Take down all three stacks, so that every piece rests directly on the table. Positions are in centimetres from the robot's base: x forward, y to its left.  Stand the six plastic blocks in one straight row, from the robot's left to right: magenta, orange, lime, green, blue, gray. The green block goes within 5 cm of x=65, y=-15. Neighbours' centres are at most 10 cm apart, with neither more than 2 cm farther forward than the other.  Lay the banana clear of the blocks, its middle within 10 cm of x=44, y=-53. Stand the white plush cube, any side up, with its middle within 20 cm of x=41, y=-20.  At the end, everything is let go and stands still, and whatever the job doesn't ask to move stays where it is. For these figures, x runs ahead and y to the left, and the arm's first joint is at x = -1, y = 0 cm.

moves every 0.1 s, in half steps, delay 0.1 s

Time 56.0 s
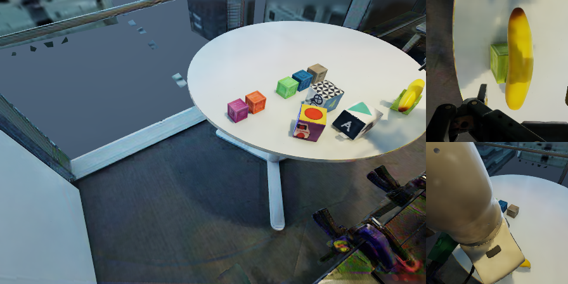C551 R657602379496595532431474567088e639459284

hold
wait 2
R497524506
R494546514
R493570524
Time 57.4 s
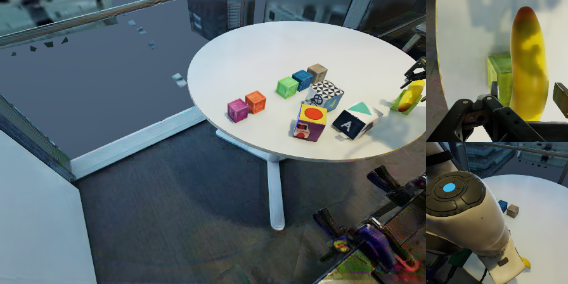C551 R655618384494595531432473568061e645470297

R505500504502498495460
R503500501503500496460
R500500500501500497463
R504476495500502500467
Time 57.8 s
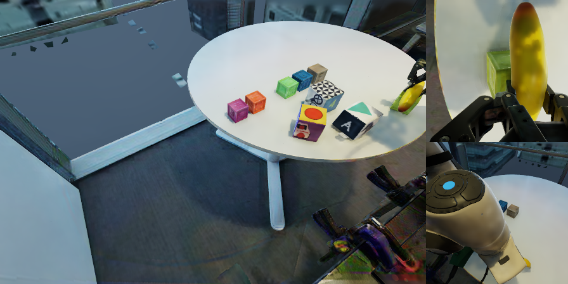C551 R656618385496595532430474567033e645470298

R503454489500502500468
R509454500493512495468
R511450508487518493490
R507456521478528489490
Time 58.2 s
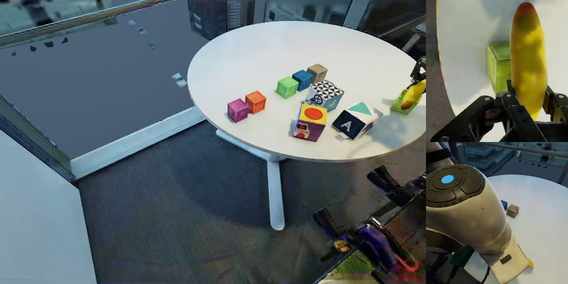C551 R658615386499595532431476568033e641469297

R497460529481526490490
R501466545474538482490
R511476551466550475490
R523484560459560470490
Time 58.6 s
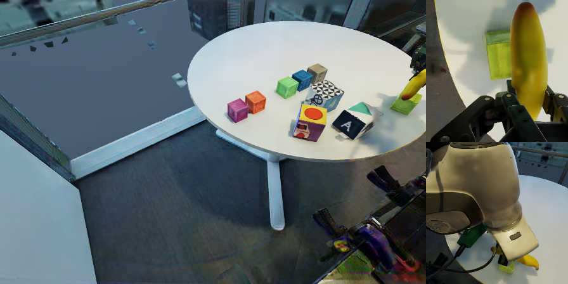C551 R659610390510597521439489578033e626469300

R530492573456564465490
R536506585454564461490
R546518594453564459490
R545546589467546468490
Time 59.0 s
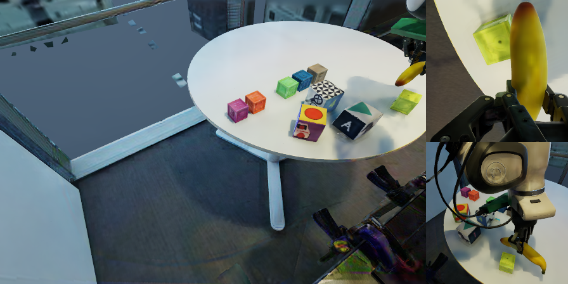C551 R660605398527596494465515592033e611477308

R541572580480528479490
R530602552487514489490
R520614525491510496490
R507602510495508503490
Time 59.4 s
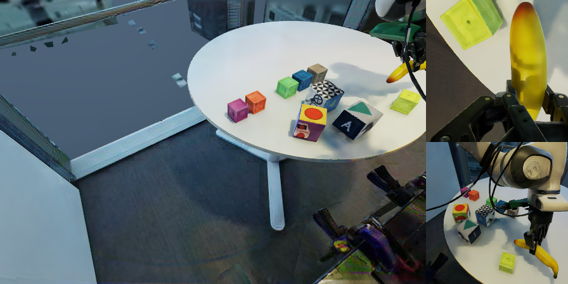C551 R666613409538591481479528594033e609496319

R497584504497508506490
R491552505499508507490
R491530505500508509490
R490518503500508509490
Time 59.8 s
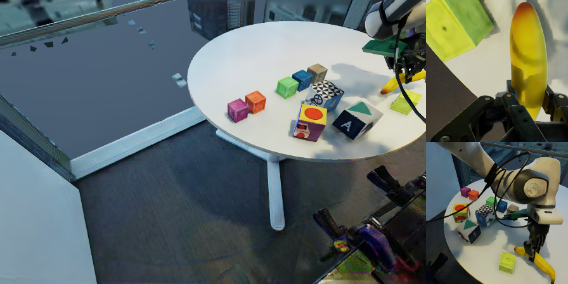C551 R667624409540589479480531593033e609505323

R488514499500508509490
R489514497500508509490
R490516494498508510490
R492514493498508510490
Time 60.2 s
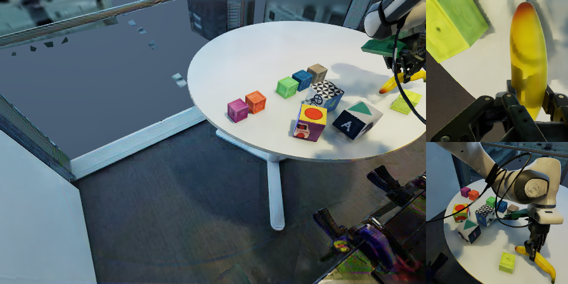C551 R667624410539590480481530594033e610506324

R496510493498506505490
R497504495
R496500497
R495500498
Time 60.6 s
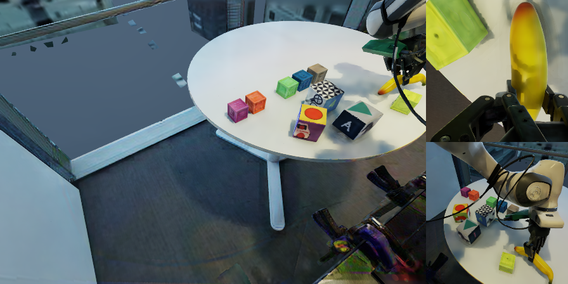C551 R667626410535591478483529594032e612506324

hold
hold
hold
hold
R502498499500500500540
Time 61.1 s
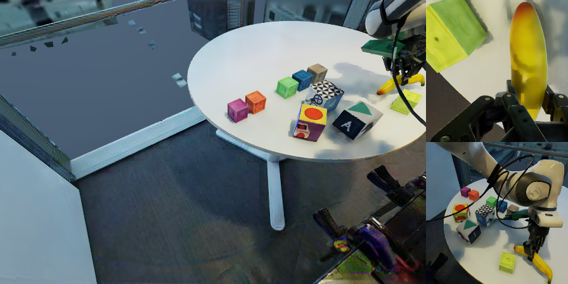C551 R666626410535591478483529594033e612506324

R502496499500500500540
R502496499500500500540
R502496499500500500540
R502466499500500500539
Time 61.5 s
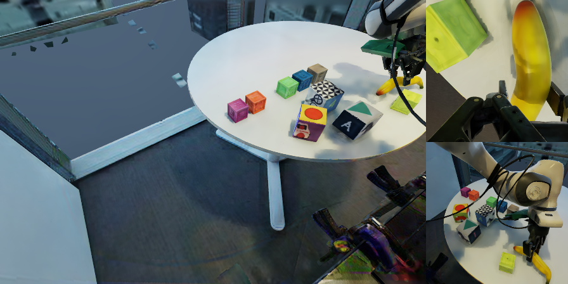C551 R666626410535591478483529594054e612506324

R502438499500500500530
R490416478503486505520
R480402454507472512511
R468424419512450523500
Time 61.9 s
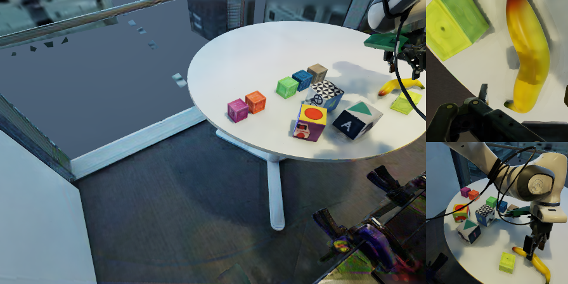C551 R666618411536591481480528594088e611500321

R461450389516434530500
R452480364519424535500
R443498351520420537500
R439502356519424535500
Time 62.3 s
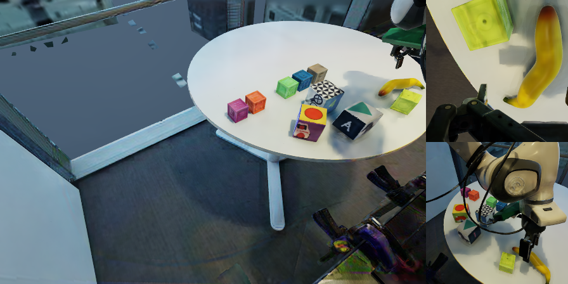C551 R664614402528596497454517587088e612484313

R440496367519432531500
R454484405516452521500
R466474441511470512500
R475472470508482507500
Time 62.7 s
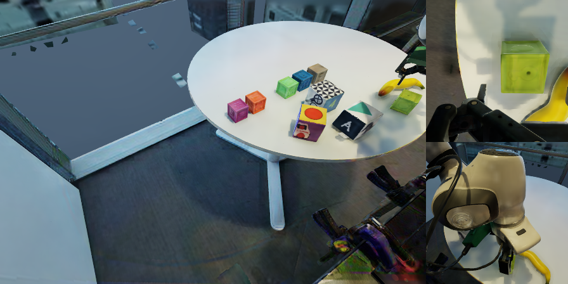C551 R659618386515599509430504572088e621472304

R477476487506486503500
R483480493505488502500
R487484493505490502500
R494486492504494503500
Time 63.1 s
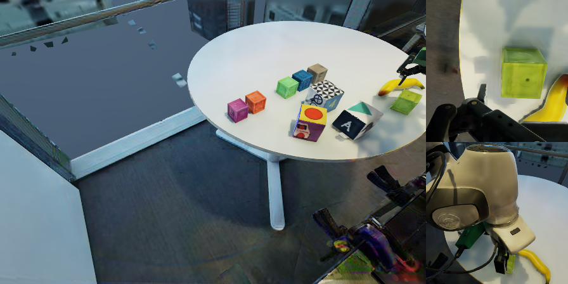C551 R657616384513599511427502568088e623469301

R496490493
R500494496
hold
hold
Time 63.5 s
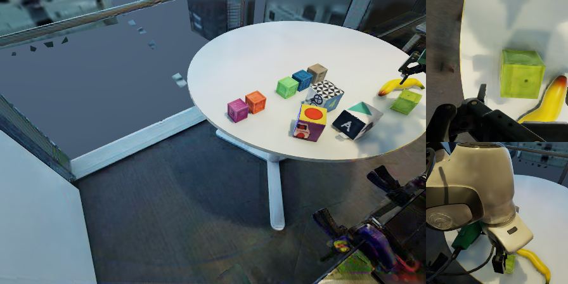C551 R656614383511599513425500567088e624468300

R499504503
R499504503
R502504504
R502502504
R502502504
R502502504
R502502504
R502502504
R504524503499498498500
R505544504499496498500
R506566508
R509580513
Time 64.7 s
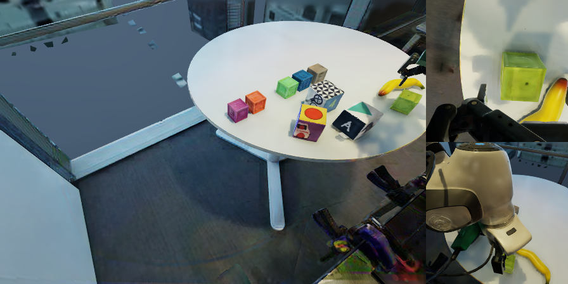C551 R656616382511599513425500566088e624469301

R511574517
R511564517
R508542516500496500460
R506524515500496500460
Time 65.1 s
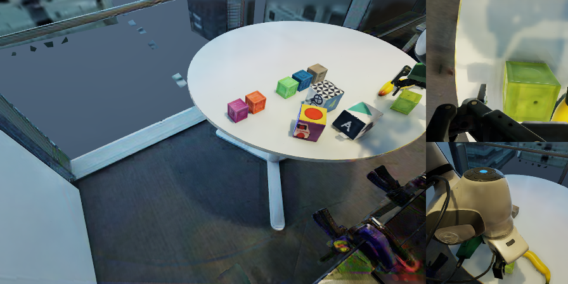C551 R657626382512599512425501566087e625474306

R503512514503498501460
R502506512503498501460
R500504509500498500460
R501504506500498500460
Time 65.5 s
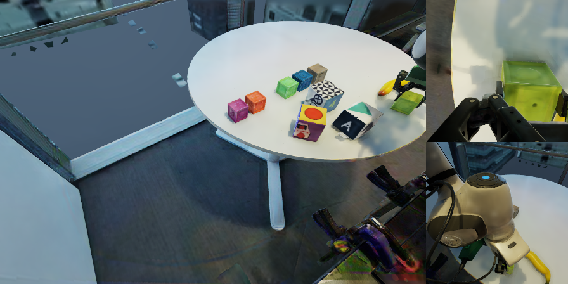C551 R657627384511599513424500565053e626476308

R496476502500500500460
R490446498500500500460
R454408499500502500460
R420376495498506501490
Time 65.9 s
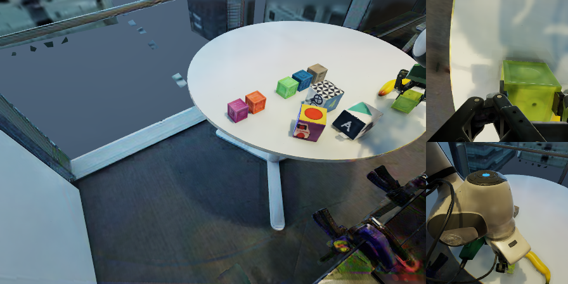C551 R657624385512598514424500565049e624474305

R372372494496512502490
R337382492496516502490
R320408494496518500490
R319432497497520499490
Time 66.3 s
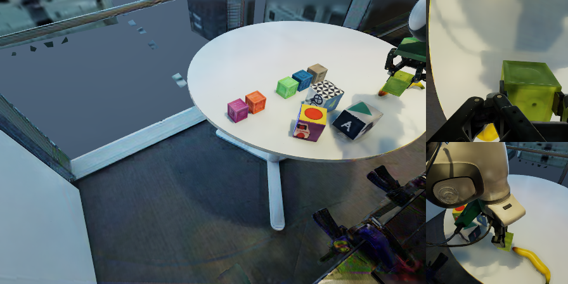C551 R639609389511598514426499567049e616467298

R325454503496522497490
R330466514496524497490
R334474525497526495490
R335478534497526495490
